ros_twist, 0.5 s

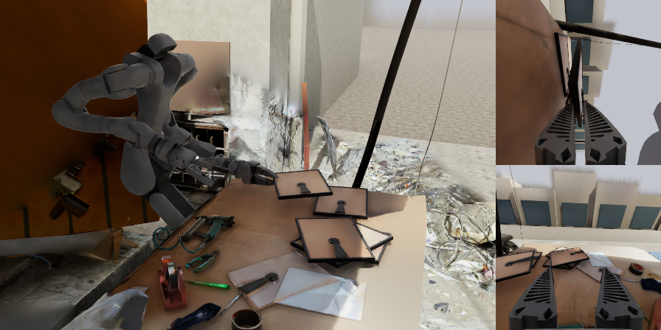R 355 -269 243, 94 -2 -35, -1 -100 4, 119. L 425 158 83, 95 -32 -1, 1 0 100, 20. Camera 974 -1663 842, -33 88 -34, 94 35 0

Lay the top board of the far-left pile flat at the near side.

right_twist: {linear: {x: 0.000, y: 0.000, z: 0.000}, angular: {x: 0.00, y: 0.00, z: 0.00}}
right_gripper: {position: 0.119}
left_twist: {linear: {x: -0.115, y: -0.026, z: -0.002}, angular: {x: 0.00, y: 0.02, z: -0.04}}
left_gripper: {position: 0.000}
